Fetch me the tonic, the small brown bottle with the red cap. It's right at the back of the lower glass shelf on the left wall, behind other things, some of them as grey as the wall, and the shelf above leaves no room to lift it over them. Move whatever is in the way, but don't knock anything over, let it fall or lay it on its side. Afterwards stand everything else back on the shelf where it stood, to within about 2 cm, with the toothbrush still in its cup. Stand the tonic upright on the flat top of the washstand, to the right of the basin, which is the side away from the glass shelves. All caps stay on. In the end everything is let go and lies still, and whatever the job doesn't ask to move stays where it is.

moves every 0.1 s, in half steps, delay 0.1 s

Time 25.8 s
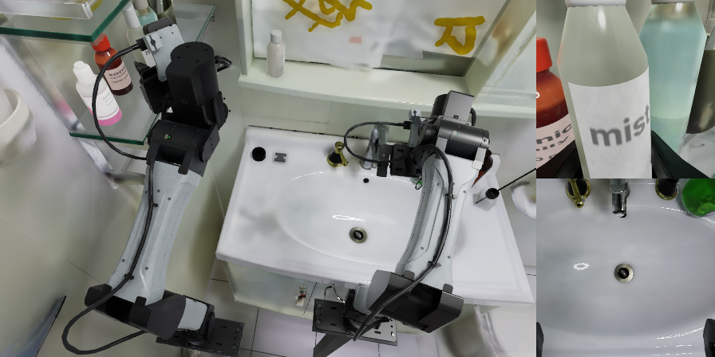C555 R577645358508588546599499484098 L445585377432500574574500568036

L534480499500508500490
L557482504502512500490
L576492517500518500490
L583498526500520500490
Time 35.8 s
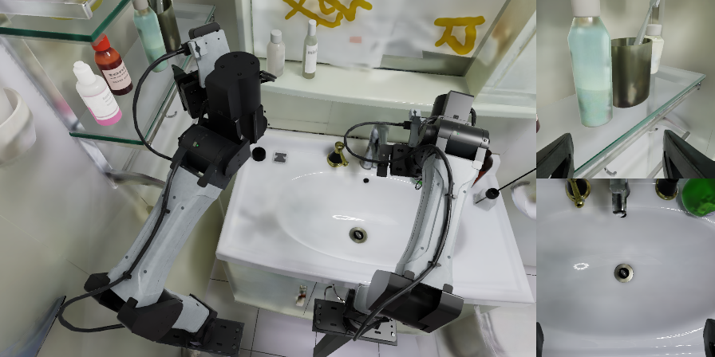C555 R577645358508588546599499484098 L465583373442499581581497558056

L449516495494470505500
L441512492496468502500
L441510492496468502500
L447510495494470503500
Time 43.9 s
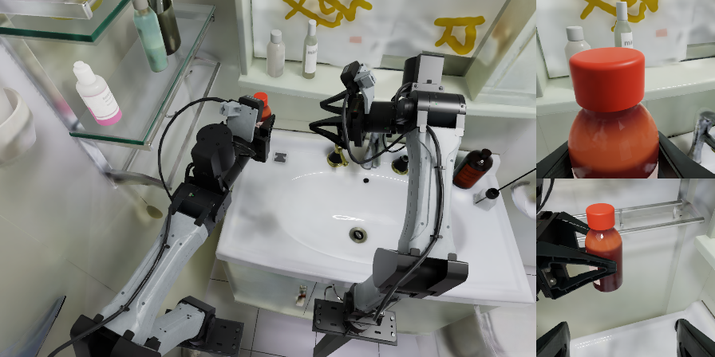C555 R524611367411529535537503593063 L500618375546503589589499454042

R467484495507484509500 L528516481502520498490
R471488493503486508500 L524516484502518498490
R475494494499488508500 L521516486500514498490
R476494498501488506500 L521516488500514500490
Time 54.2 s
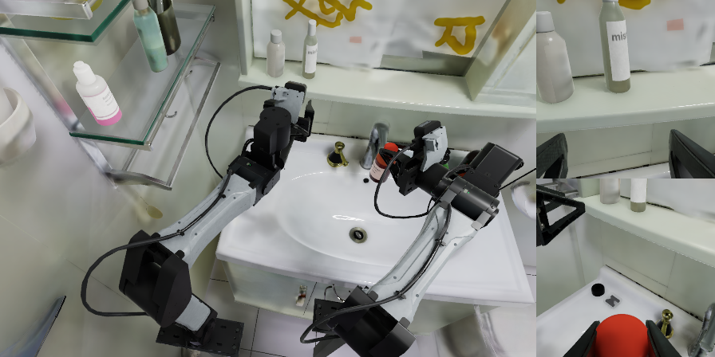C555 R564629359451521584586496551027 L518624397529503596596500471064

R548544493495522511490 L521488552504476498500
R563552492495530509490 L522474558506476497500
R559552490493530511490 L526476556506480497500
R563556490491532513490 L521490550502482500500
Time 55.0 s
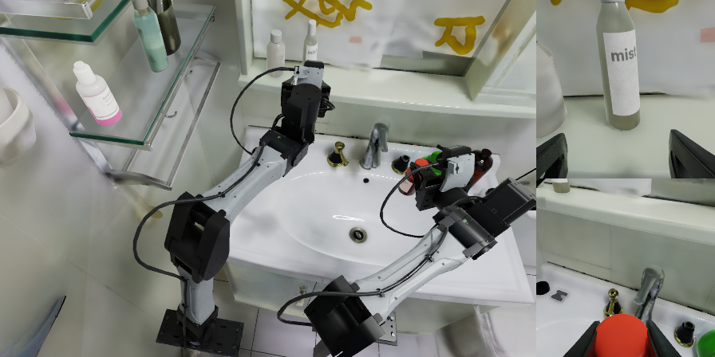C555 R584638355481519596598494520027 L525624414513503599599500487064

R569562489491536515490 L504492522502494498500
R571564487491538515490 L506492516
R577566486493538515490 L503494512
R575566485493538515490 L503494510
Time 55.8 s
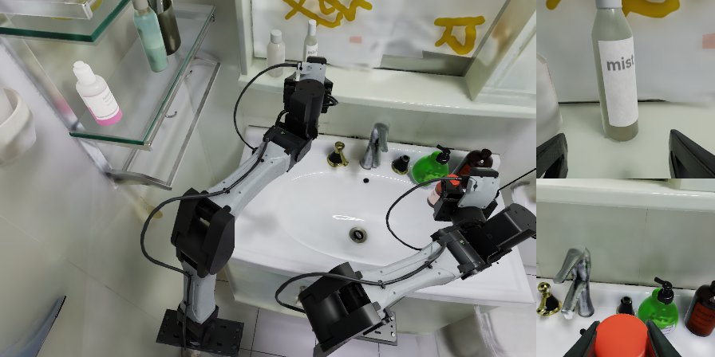C555 R605648352513518598599494488027 L526623416512502599599500488064

R589584481494540519490
R590586479496540517490
R566574481496532517490
R564576480494530519490
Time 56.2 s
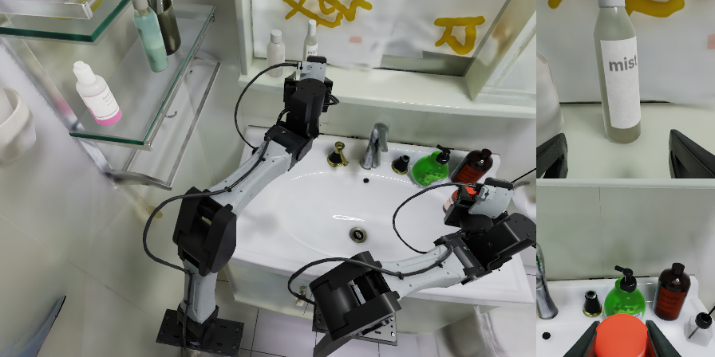C555 R619656350531518593595496469027 L526623417510502599599499490064

R570574479495530515490
R584582476495534513490
R562578480495528515490
R560578478496522517490
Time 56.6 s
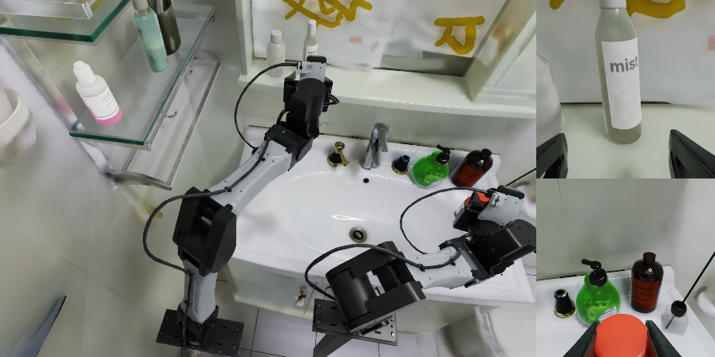C555 R628661349540517590592496460027 L526623417510502599599499490064

R566576477495518513490
R576584474495518513490
R556566480497514510490
R556558480497510506490
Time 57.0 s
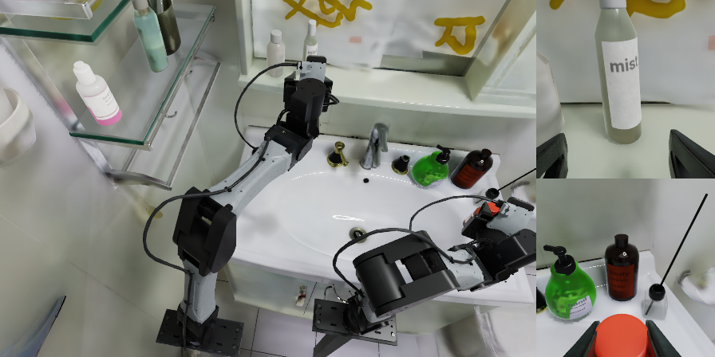C555 R638671346546520586588499453027 L526623417510502599599499490064

R565554482498506504490
R574562481498504504490
R549548487
R541544490
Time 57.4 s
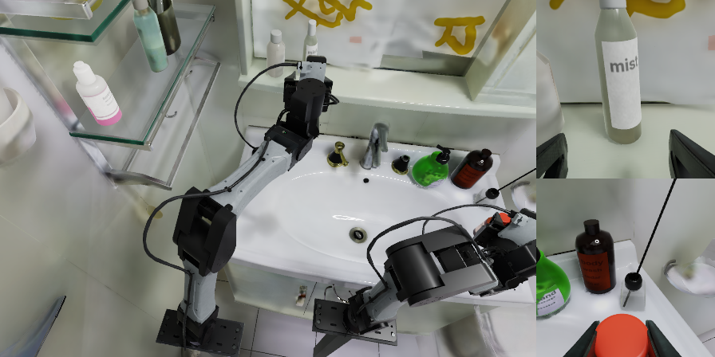C555 R648679344549521584586501449027 L526623417510502599599499490064

R541538490
R547544487
R531542491
R523536494
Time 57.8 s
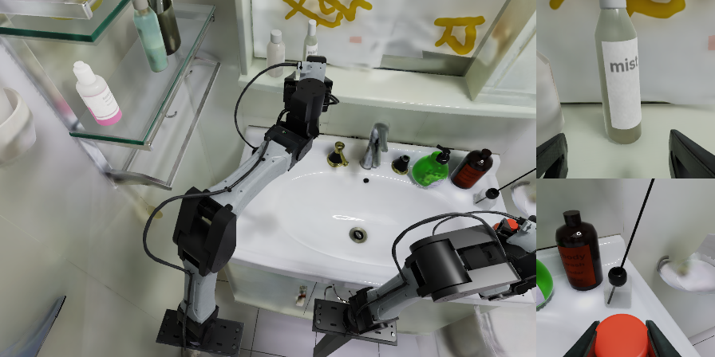C555 R656684342549521584586502449027 L526623417510502599599499490064

R522532494
R521532492
R517532492
R515530492
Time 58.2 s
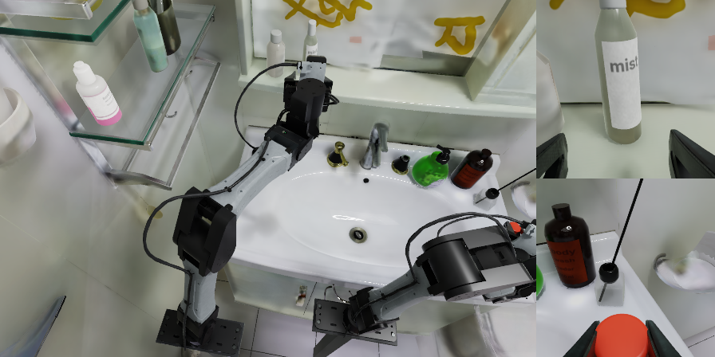C555 R659686342549521585586501450027 L526623417510502599599499490064

R511526493
R511526493
R511528493
R511530493
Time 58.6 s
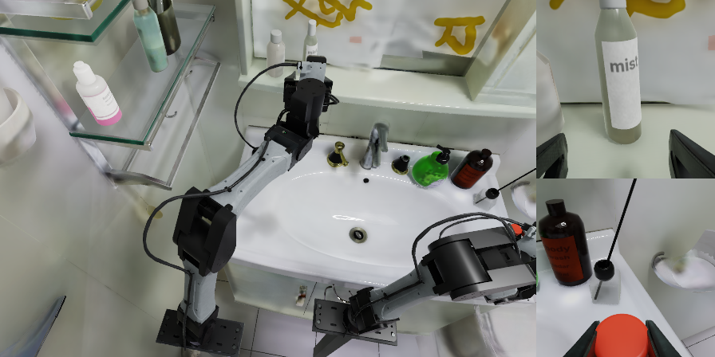C555 R661688341549521585587501450027 L526623417510502599599499490064

R507528493
R504522496
R504518496
R504518496
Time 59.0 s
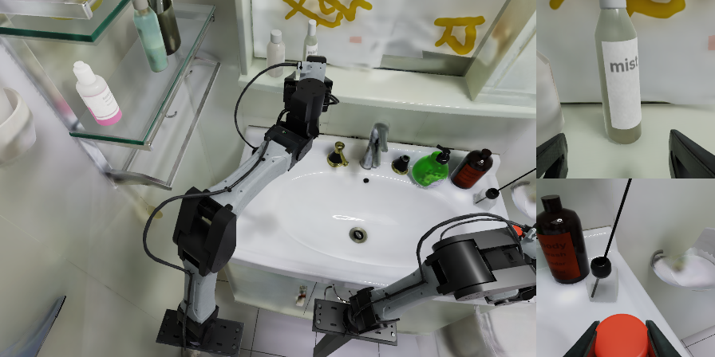C555 R662689341549521585587501450027 L526623417510502599599499490064

R502518496
R502520496
R502516496
R500510498
R500504498
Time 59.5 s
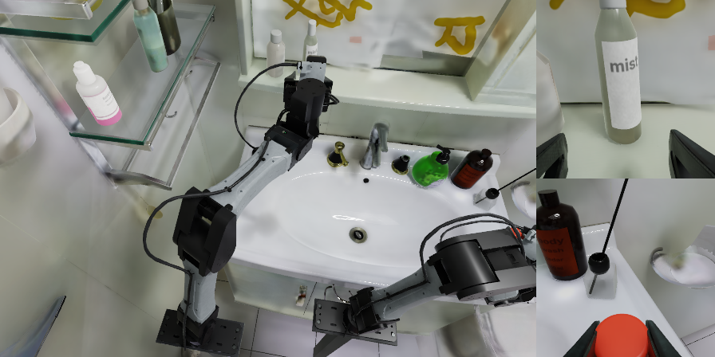C555 R662691341549522585587501450027 L526623417510502599599499490064

hold
hold
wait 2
R498508500 L501500510
R498514500 L502500520
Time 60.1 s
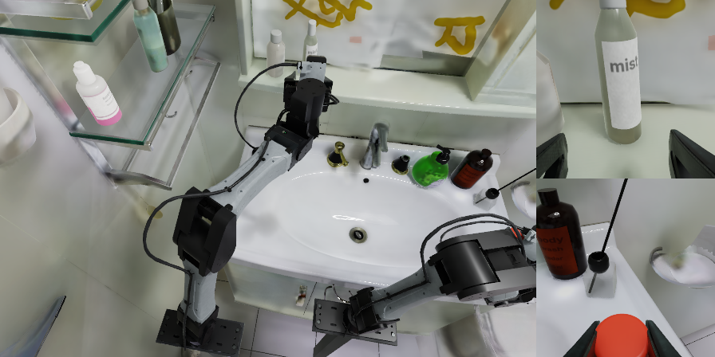C555 R662692340549521585587500450027 L526623417510502599599499490064

R498522500 L506498540
R496528500 L504498556
R494530501 L502498564
R494530499 L502500564
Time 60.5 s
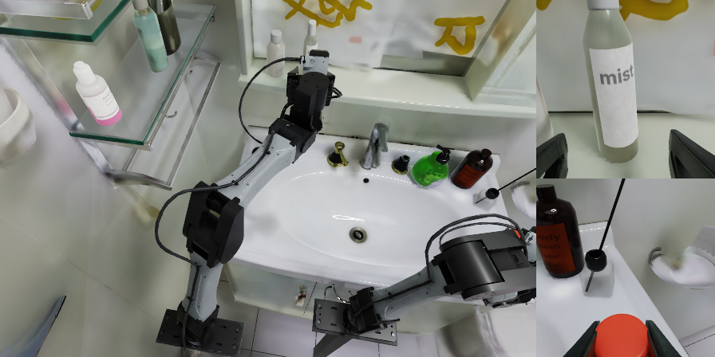C555 R663694341549521585587499450027 L528623423509502600600499491064

R492528499 L503498554
R490526499499500506490 L503496548
R490520499 L499494534
R490518499 L498494524
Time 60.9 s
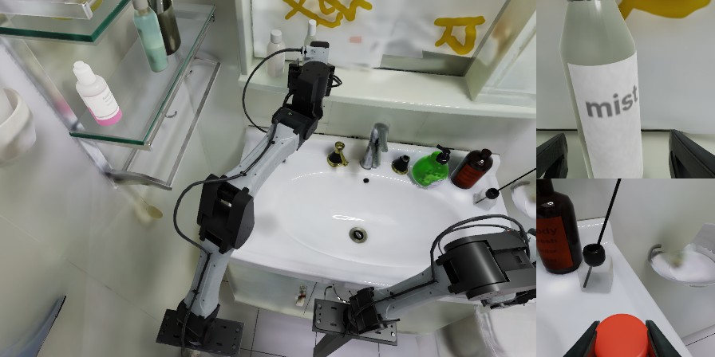C555 R663696341549521585587499450027 L529624432509502600600499491064

R490516499 L495496515
R490516499 L495496509
R490514499 L495500507
R490514499 L495500507
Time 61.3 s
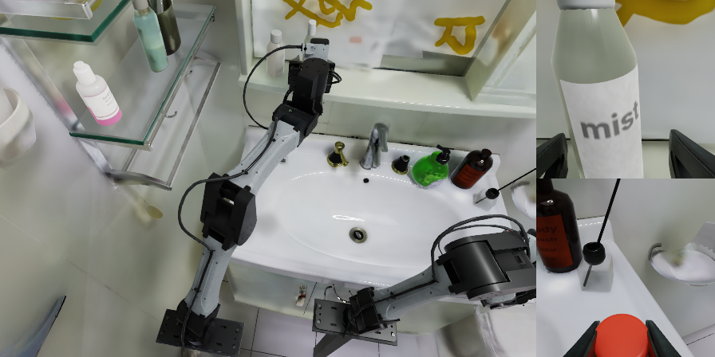C555 R663697341549521585587500450027 L529623434510502600600499490064

R490514499 L495500507
R494512499 L495500507
R496506498500500502540 L498500504500502502460
R498502500500500500540 L500500502500502500460
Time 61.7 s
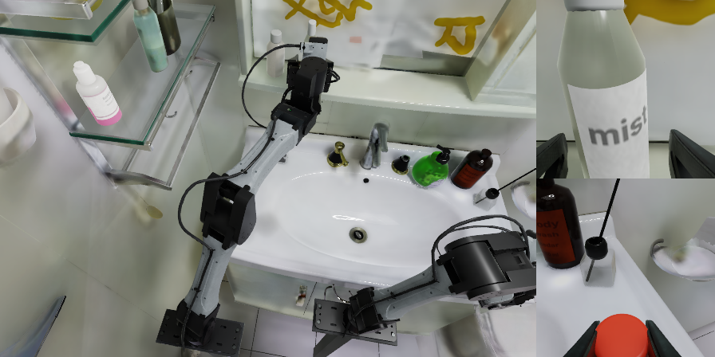C555 R662698340548522585587501450034 L528623435510502599600499490053

R498502498500500500528 L502502502500500500481
R498504498500502502505 L502502502500500500488
L500500502500500500489
R500500498 L500500502500500502489
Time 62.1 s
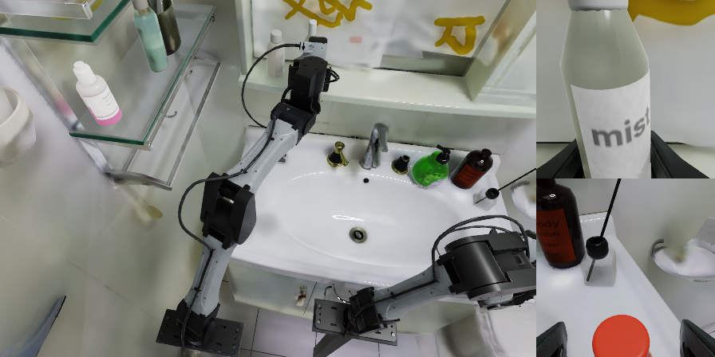C555 R662698340548522585587501450069 L528623435510502599599499490035

R495496488 L500490500
R490492479 L500480498
R476472464 L490468481502496500490
R465450455 L482454464504494498490
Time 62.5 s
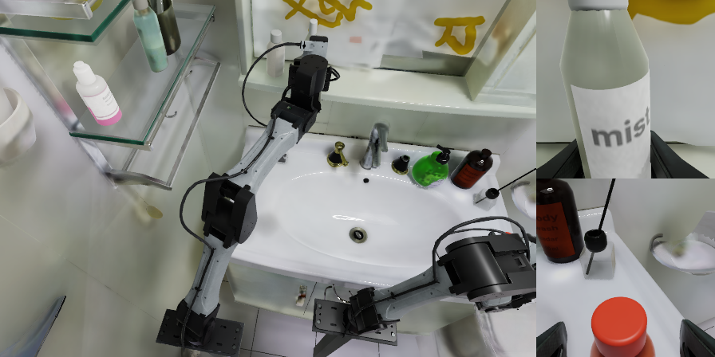C555 R660700338549524584586503449069 L529623435510503599599500490035

R461416454501496492500 L464434437504488498490
R462400458501494488500 L445414413504482498490
R469410475501494486500 L432396406506476497490
R477426488501494486500 L434386404510476495490
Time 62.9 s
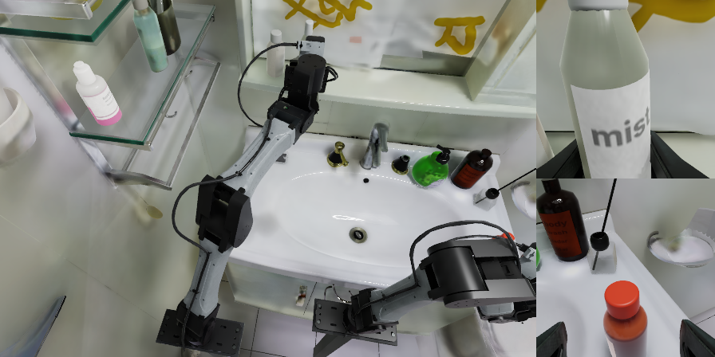C555 R655691329550524583585505448069 L524621431506506600600502494035

R480444496501494492500 L436392406512476495490
R486460497500496496500 L451420427510480495490
R492460499499496494500 L447430431506478497490
R496460500499498492500 L445436429504476498490
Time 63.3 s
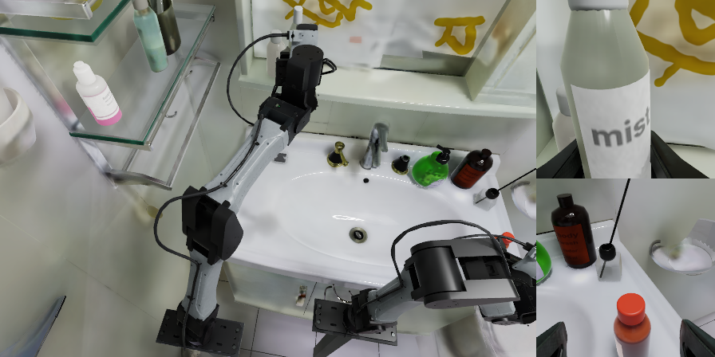C555 R652686328548524584586505449069 L516608421496504600600501504035

R500456500501498490500 L438424420506474497490
R502456500501498490500 L445420427510480495490
R502462500501498492500 L436412424511478493490
R502464500501498492500 L430412422510476495490
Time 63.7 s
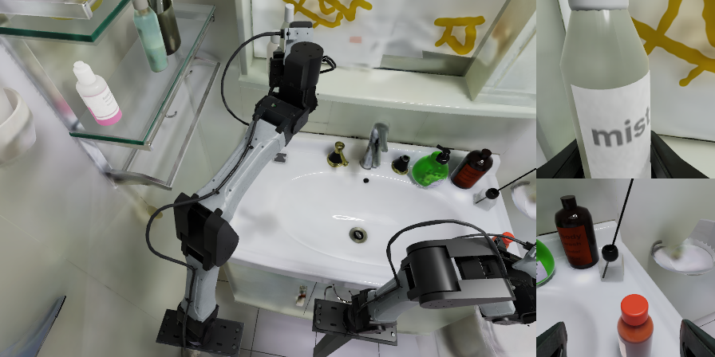C555 R652685328548524584586505449069 L511605416487505599599503512035

R504464502501498490500 L426408419510472495490
R504464502499498490500 L439408428513476493490
R504464502499498490500 L430402424515476490490
R506468501499500490500 L422404421513474493490
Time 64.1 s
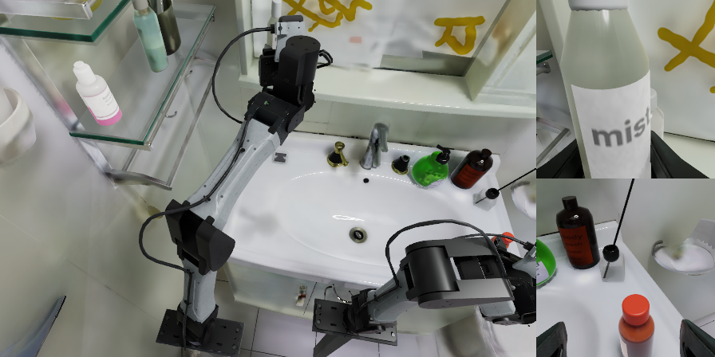C555 R651683328548524584586504450069 L503599410477506597597505523035

R504478502499500494500 L411402416513472493490
R502492500 L422408425515476490490
L414416424515476490490
L406426425513474493490
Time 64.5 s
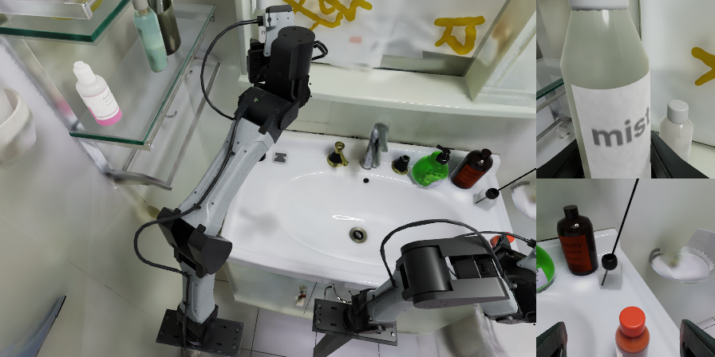C555 R652680328549522585586501450069 L495591404467504594594504532035

L394432422510470495490
L409442435510474495490
L413454434510476495490
L417464434510480495490
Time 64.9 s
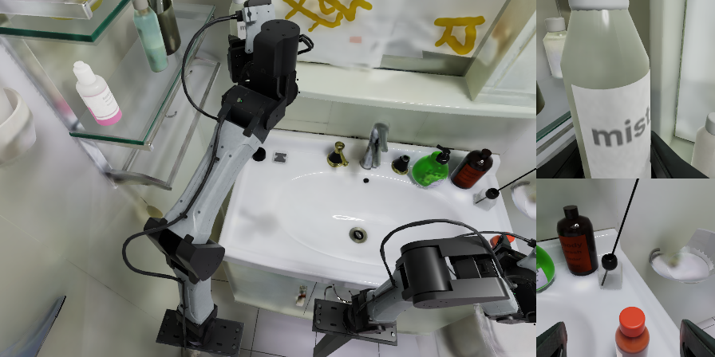C555 R652680328549522585587501450069 L485587399459503591591504541035

L413472434508480495490
L428474443508482495490
L443480449506486497490
L453488456504488498490
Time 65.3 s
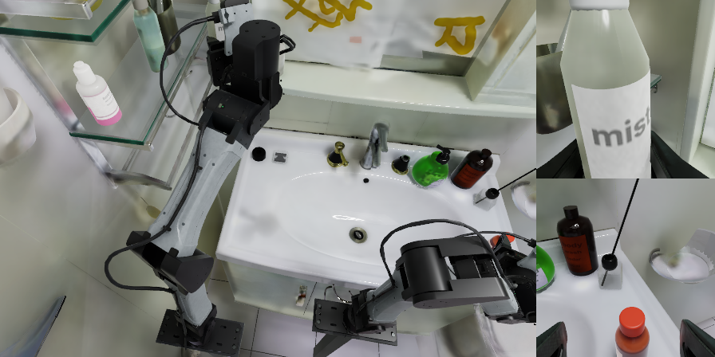C555 R652680328549522585587501450069 L475584393452502588588502548035

L456490458504488498490
L456486458506490497490
L457484456506490497490
L464482459506492497490
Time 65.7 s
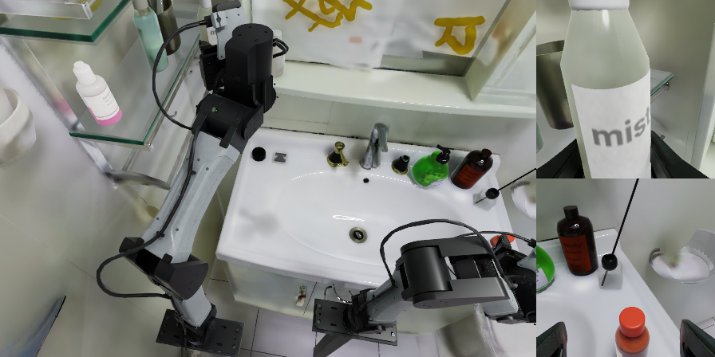C555 R652680328549522585587501450069 L472585391450502587587503549035

L468484461506492497490
L466488463506492497490
L464488463506492497490
L468486463506492497490
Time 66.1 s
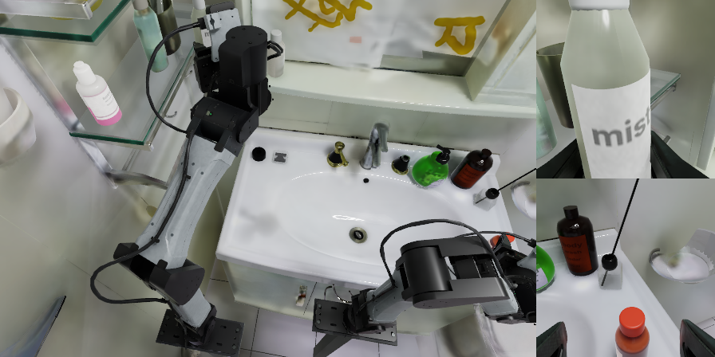C555 R652680328549522585587501450069 L470585389450502586586502550035

L473484467506494497490
L477486468504494498490
L479488472504494498490
L479488472504494498490
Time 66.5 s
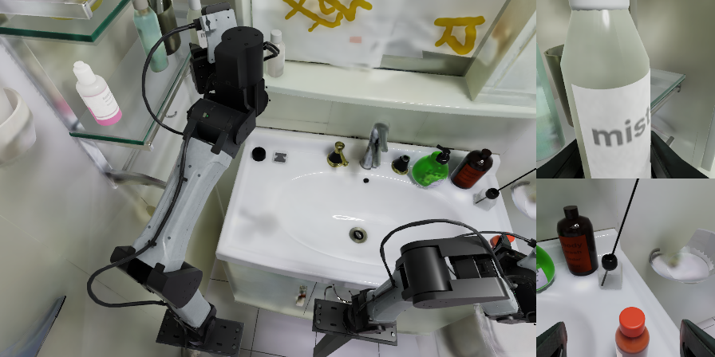C555 R652680328549522585587501450069 L469584388449502586586502551035

L479486472504494498490
L482488476504496498490
L486492483
L493500495
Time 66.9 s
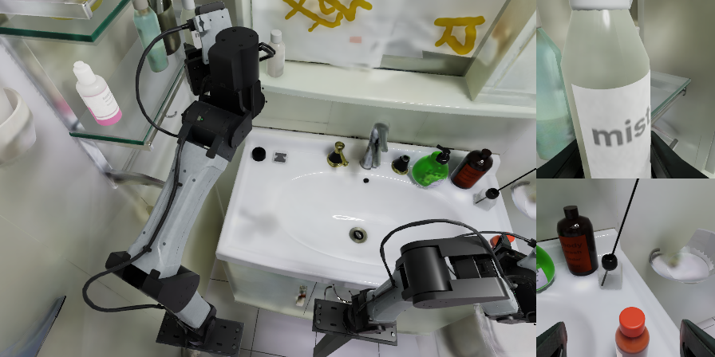C555 R652680328549522585587501450069 L467582385448501585585500552035

L500506502
L505508506
L505506506
L502502504
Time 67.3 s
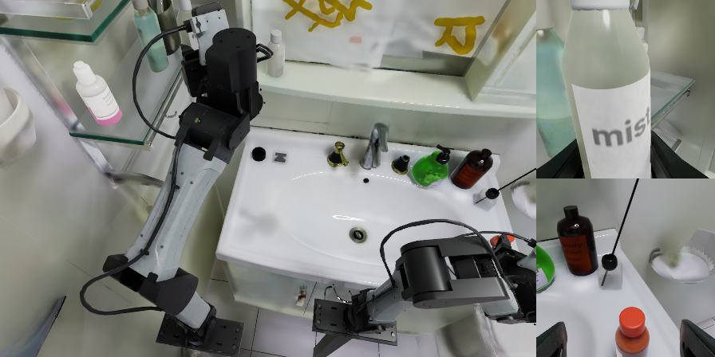C555 R652680328549522585587501450069 L466582384447501585585500553035

L502502504
L502502504
L502502504
L502502504
L502502502
L502502504
L502502504
L502502504
L502502502
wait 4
L491502493500496502490
L483502486500492502490
L463496470500488500490
L441484450504484500490
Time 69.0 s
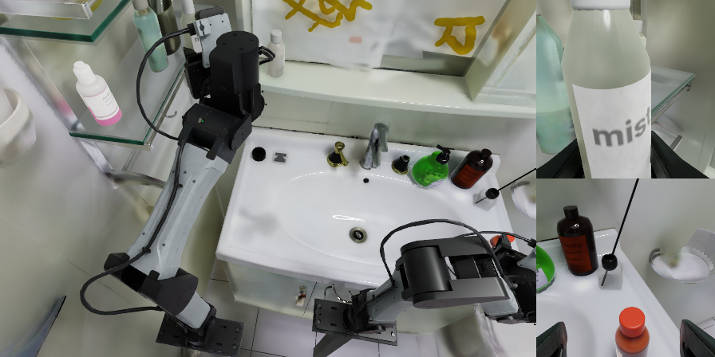C555 R652680328549522585587501450069 L466585386446502584584502554035

L426478439506482497490
L419474438508482497490
L423478451506482497490
L428488465504484500490
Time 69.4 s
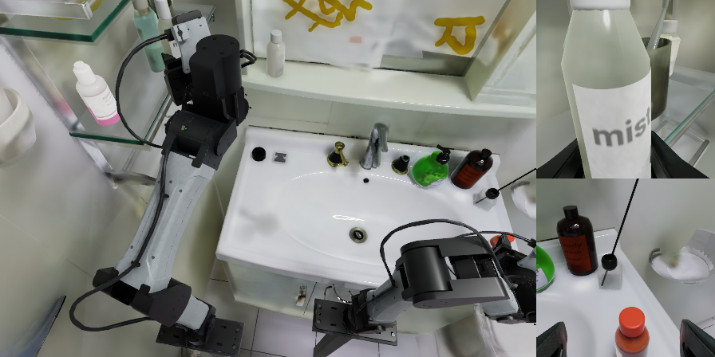C555 R652680328549522584586501450069 L456584380439501580580501561035

L447502477502488500490
L462510482502490500490
L478508484504496500490
L484508483
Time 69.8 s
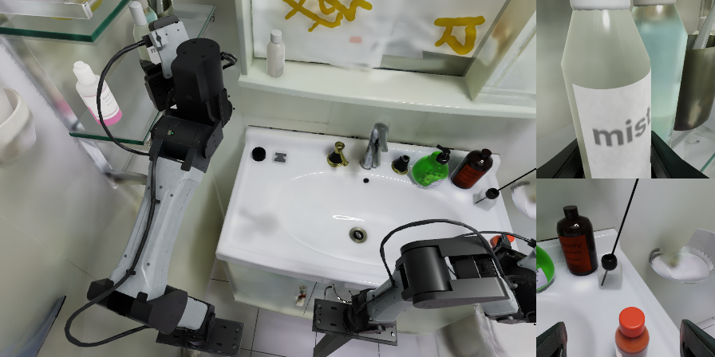C555 R652680328549522584586501450069 L447585377433501574574501567035

L491508489
L495508494
L498508498
L498510498
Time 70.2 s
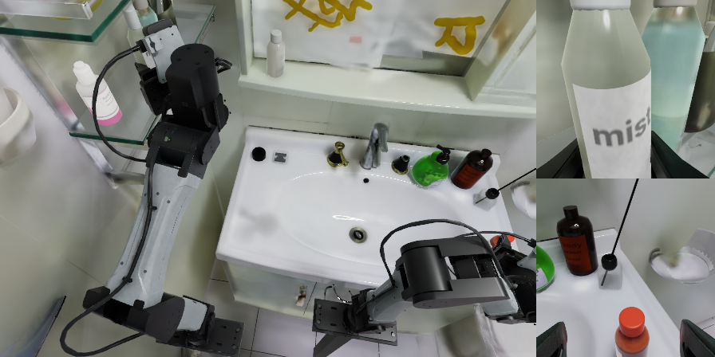C555 R652680328549522584586501450069 L446585376433500574574498567035

L498508498496498502529
L498508498496498502529
L498504498496498502517
L498498496
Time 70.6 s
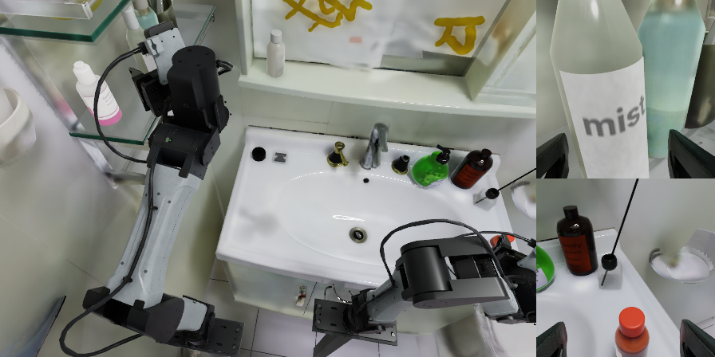C555 R652680328549522584586501450069 L446587376433501574574500567063

L505494487500502500500
L510490481
L525486465502508500500
L537480452504510500500
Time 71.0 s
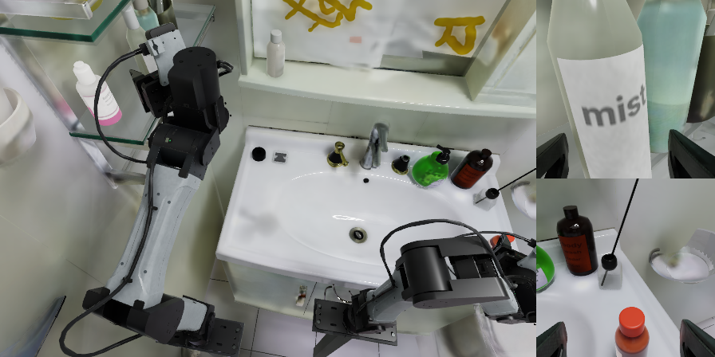C555 R652680328549522584586501450069 L446587376433502574574502567063

L555480444506514497500
L565486447504514498500
L577496464502516500500
L582500478502514500500
